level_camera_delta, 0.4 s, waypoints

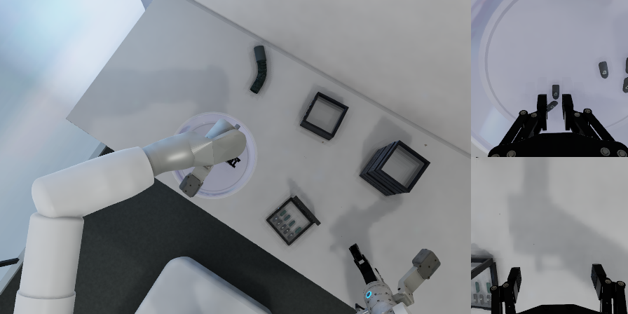R 310 1061 -109, 8 93 37, 63 24 -74, 72. L -27 1132 151, 0 100 0, -78 0 63, 16. Camera 1158, 0 99 13, 100 0 0

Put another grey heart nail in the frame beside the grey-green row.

R500500500500500500500 L498519501500499500501
